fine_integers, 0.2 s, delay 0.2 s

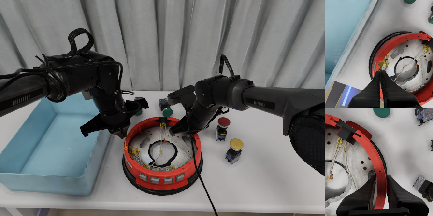R 451 -100 62, 32 12 -94, 47 -88 5, 17. L 383 88 130, 19 -6 -98, 46 -88 14, 1. Camera -2 -16 552, 75 0 -66, -1 -100 -1
45142,-10043,6158,-29670,-7539,-5344,1742,38329,8824,13039,29364,7366,2520,131

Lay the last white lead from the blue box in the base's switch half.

44904,-10351,5710,-29777,-7153,-4991,1269,36639,5179,9441,30274,6647,1775,0
